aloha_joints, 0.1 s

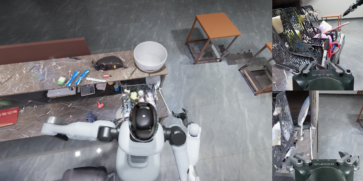R joints -120 72 72 134 20 -33 -37, 306 -351 155, 79 20 -58, 25 -97 1, 102. L joints 71 5 53 -123 -16 -38 -25, 198 172 104, 56 -74 -37, -82 -56 -12, 25. Camera -173 28 1382, 48 2 -88, 4 -100 0
[1.232, 0.083, 0.918, -2.149, -0.281, -0.656, -0.441, 0.25, -2.089, 1.260, 1.248, 2.343, 0.348, -0.572, -0.647, 1.00]

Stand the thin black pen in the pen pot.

[1.252, 0.160, 0.930, -2.248, -0.552, -0.591, -0.415, 0.26, -2.089, 1.260, 1.248, 2.343, 0.348, -0.572, -0.647, 1.00]
